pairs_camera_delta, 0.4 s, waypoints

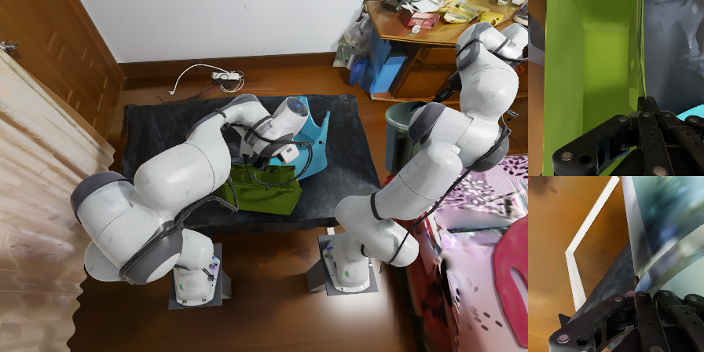R 679 -282 1081, -35 49 80, -72 41 -57, 5. L -27 -43 977, -34 41 84, 8 -88 47, 2. Camera 1842, 0 -46 -89

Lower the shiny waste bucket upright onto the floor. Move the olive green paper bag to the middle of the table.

R: position x=+16 y=+72 z=-7 rotation rx=-4.2 ry=-2.0 rz=-4.0 grip=-5 | L: position x=+25 y=+13 z=-1 rotation rx=+1.4 ry=+0.6 rz=-2.0 grip=-2
